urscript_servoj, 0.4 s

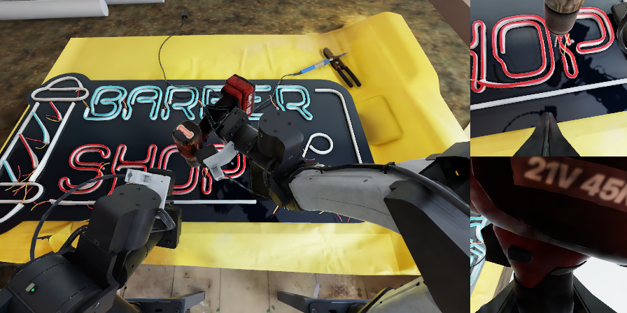R joints 33 104 44 56 -15 -106, 395 71 179, 68 73 -8, -14 23 96, 39. L joints -30 38 27 -39 -14 -17, 208 156 117, 66 -10 -75, -15 -99 0, 0. Camera 72 13 558, 50 1 -87, 0 -100 -1
servoj([0.5679, 1.8208, 0.7661, 0.9761, -0.2533, -1.8481]) # right
rq_move(153) # right
servoj([-0.5293, 0.6671, 0.4681, -0.6768, -0.2464, -0.2915]) # left
rq_move(255) # left

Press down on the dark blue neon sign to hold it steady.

servoj([0.5536, 1.7887, 0.7562, 1.0640, -0.2681, -1.8437]) # right
rq_move(255) # right
servoj([-0.2477, 0.5108, 0.3185, -0.5714, 0.0066, -0.0256]) # left
